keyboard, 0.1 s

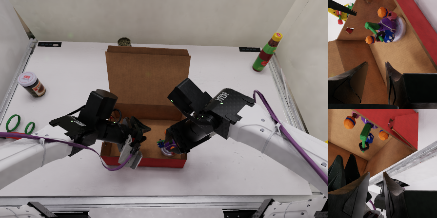R 44 560 210, -22 97 13, 47 22 -86, 24. L -33 597 256, 84 54 1, -42 67 -61, 33. Camera 702, 3 86 51, 100 -4 0

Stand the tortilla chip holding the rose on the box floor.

R> d1 r9 q1 L> a3 r8 w1 k1 q1 x1
